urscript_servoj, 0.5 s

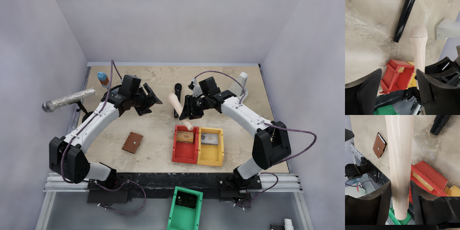R joints 26 90 69 -36 -33 24, 274 -45 158, 15 69 -71, 28 -72 -64, 36. L joints -25 81 68 -37 8 -57, 313 99 197, 52 -42 -74, 28 -74 61, 67. Camera -152 13 951, 48 0 -88, 0 -100 0
servoj([0.4507, 1.5712, 1.1991, -0.6278, -0.5741, 0.4187]) # right
rq_move(147) # right
servoj([-0.4450, 1.4060, 1.1911, -0.6437, 0.1480, -0.9886]) # left
rq_move(57) # left

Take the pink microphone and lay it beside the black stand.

servoj([0.5379, 1.5667, 1.1941, -0.4478, -0.4859, 0.5974]) # right
rq_move(255) # right
servoj([-0.4557, 1.4620, 1.2881, -0.6310, 0.1743, -1.0290]) # left
rq_move(60) # left
